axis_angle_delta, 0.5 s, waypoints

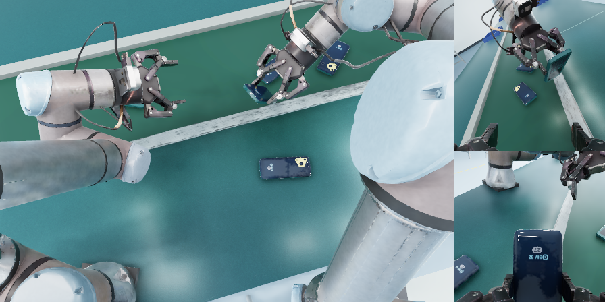R 507 -35 125, -46 62 -63, 74 66 12, 58. L 485 165 178, 50 -69 -52, -85 -25 -46, 86. Camera 77 -2 765, 38 6 -92, 9 -100 -3

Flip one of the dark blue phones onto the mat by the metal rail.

right position: -1.9 3.0 -7.2; rotation: -0.85 -0.34 -0.40 46.3; gripper: 4.0
left position: 5.0 17.8 -4.9; rotation: 0.86 0.50 -0.12 38.9; gripper: 8.6
